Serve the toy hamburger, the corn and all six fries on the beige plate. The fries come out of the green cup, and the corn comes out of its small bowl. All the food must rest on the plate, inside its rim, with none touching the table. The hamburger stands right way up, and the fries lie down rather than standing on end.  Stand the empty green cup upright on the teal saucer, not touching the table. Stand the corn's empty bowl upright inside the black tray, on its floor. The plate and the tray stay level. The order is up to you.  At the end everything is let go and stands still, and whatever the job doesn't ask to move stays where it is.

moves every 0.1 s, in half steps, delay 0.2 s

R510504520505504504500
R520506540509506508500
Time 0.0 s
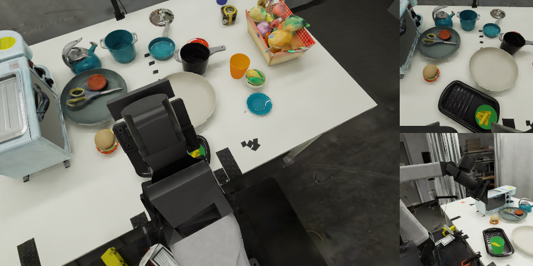C566 R479615295469566568590497544074

R552528569510516510491
R578554587508522511491
R597580600504526509489
R604594609503528510494
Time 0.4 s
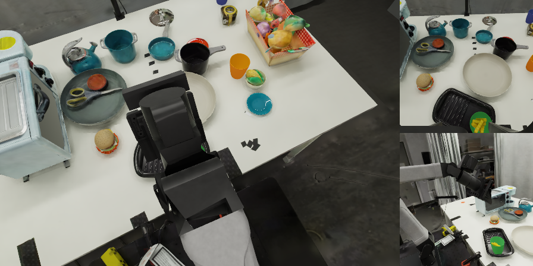C566 R487615304473560575594499534062

R607598610501528512487
R607596610504528512500
R608592607505530514486
R608592604504532515500
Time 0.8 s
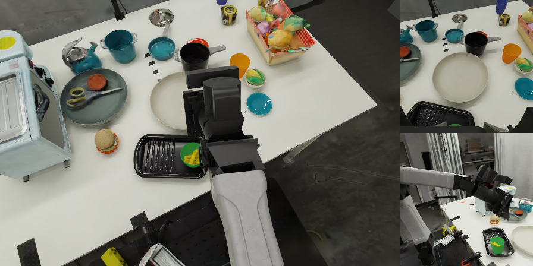C566 R508630320487560579599504514040

R607596602502534516485
R609590606502534516500
R610580610505536516485
R612576609506536515500
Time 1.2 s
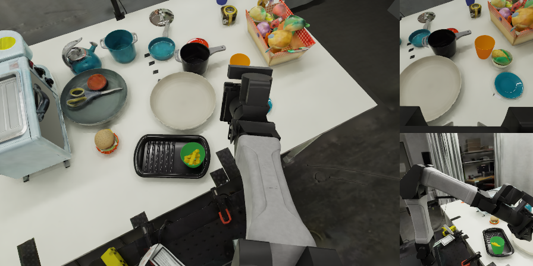C566 R528648334499562578599509494022

R608578601506536515494
R604584592501536514506
R589578576500532513500
R578570564498528511500
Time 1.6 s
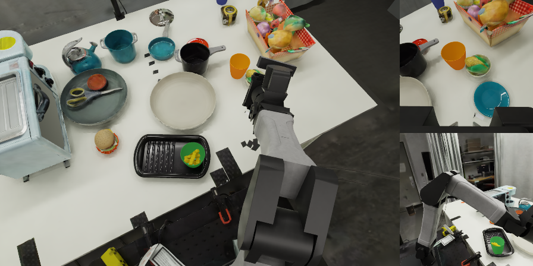C566 R546660351509560579596516476017

R555556544499522508500
R541546532498516507500
R521538512496510505500
R508536501494506505500
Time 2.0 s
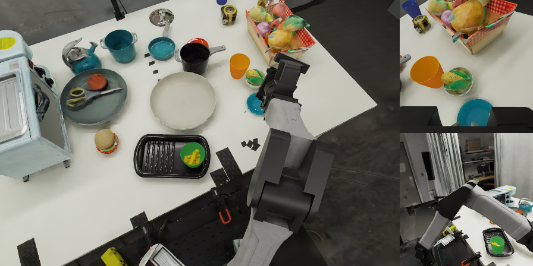C566 R557667361516559579592520466018

R502536493492506503500
R502536493492504503500
R502536493492504503500
R502536493492504503500
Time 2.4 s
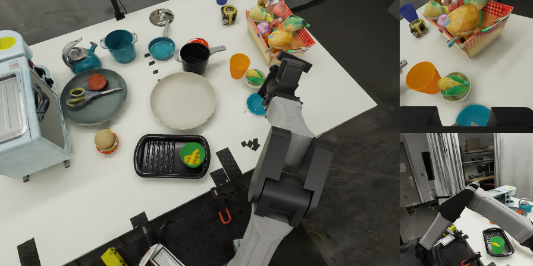C566 R557666362517558579592520465018

R501532492492504503500
R500522493494502502500
R501510494
R500502497
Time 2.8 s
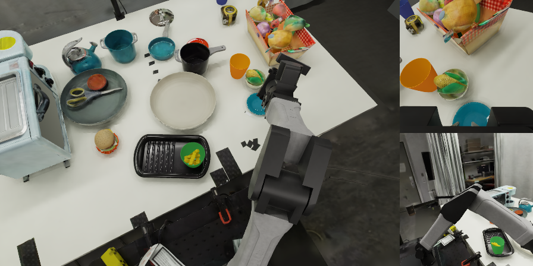C566 R558671361517561578591521464018

hold
hold
R505508514497500502500
R512516529494500502500
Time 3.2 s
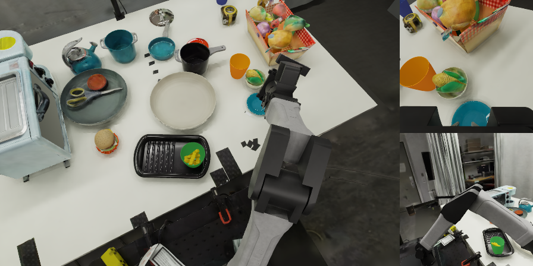C566 R558671361517561577591521463018

R519528556492500503500
R525540566491500504500
R523544568491500504500
R520548560492500503500
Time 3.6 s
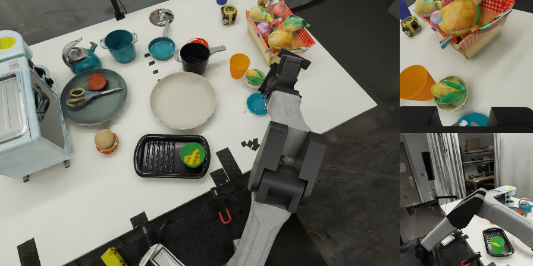C566 R561672371517561578591521463018

R508552547494498502500
R496554541496498501500
R485554526498498501500
R482550519500498500500
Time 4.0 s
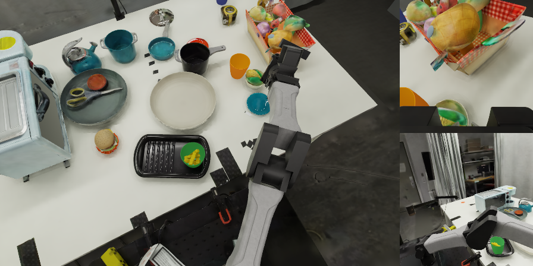C566 R565678383518559579591521464018

R487542500496498501500
R496530495496500501500
R498514497
R497504500
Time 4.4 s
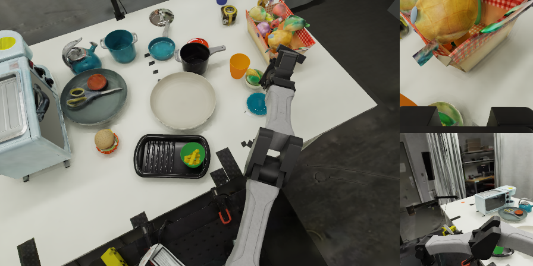C566 R565685383518561577590521463018

R497504500
R497504500
R497504500
R496504501
R496504501
R497504500
R498504501
R498504501
R498504501
R498504501
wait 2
R498496501
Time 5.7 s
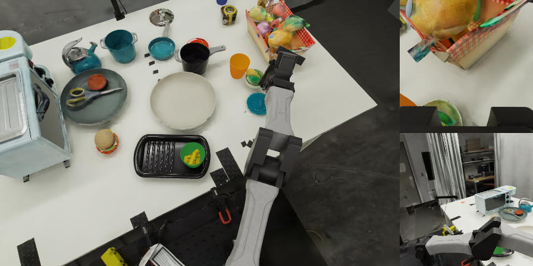C566 R565686383518562577590521462018

R498494501
R498496501
R498494501
R498494501
R498496501
R498496501
R498496501
R498496501
R498496501
R500496500
R500496500500500500495
R501496502500500500495
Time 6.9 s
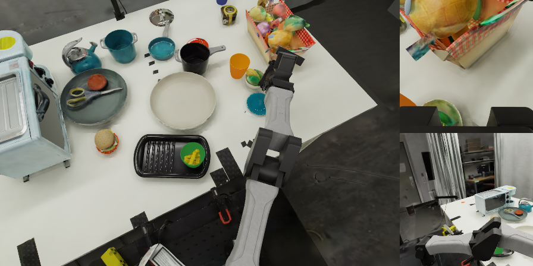C566 R565686383518562577590520462018

R501494502500500500493
R501496502
R501496502500500500490
hold
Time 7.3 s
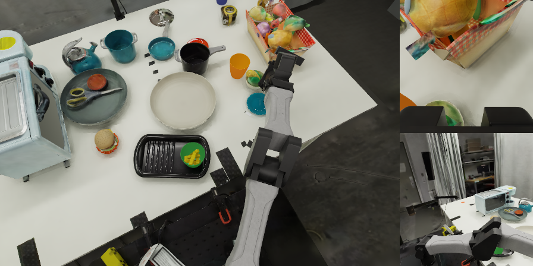C566 R565686383518562577590521462005

R502504499
R500508497
R499498496
R497484492
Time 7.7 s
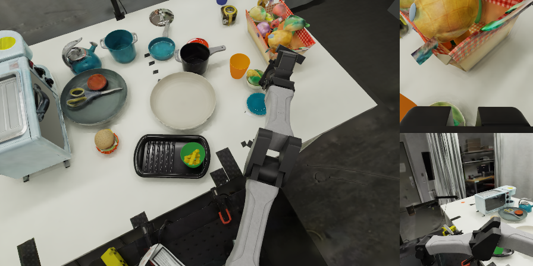C566 R565685384518561577590521463004

R498452487
R496418485
R496392481
R496374481506500498497
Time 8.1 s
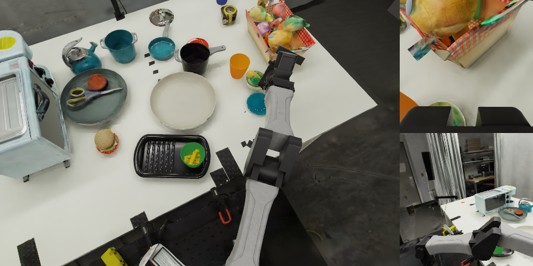C566 R564685381517564575590520462004

R497384482509500498497
R499400488510500497497
R501432494509500498497
R502458499506500498497
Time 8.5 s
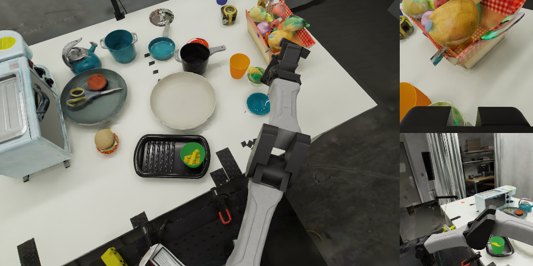C566 R563672378517564575590520462004

R501470502506500498497
R503470500506500498497
R503470500506500498497
R502466503506500498497
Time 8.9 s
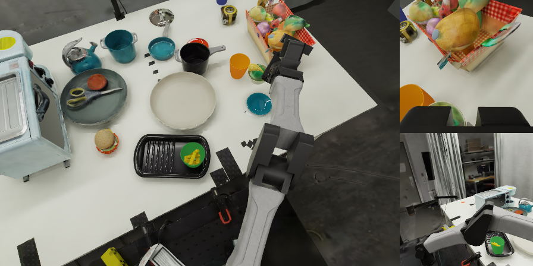C566 R563671378517564575590520462004

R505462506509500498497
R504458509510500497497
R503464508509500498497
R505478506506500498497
